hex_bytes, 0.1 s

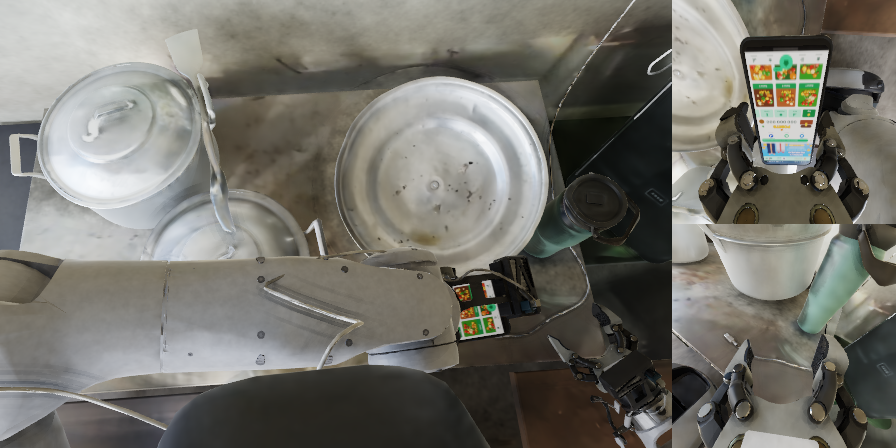R 397 760 84, -53 15 83, 79 -26 55, 84. L 146 623 77, 35 93 11, 16 6 -99, 88. Camera 837, 0 95 32, 100 0 0

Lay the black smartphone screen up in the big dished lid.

81C8808B56C08458A92438686E581488F8117B39C4
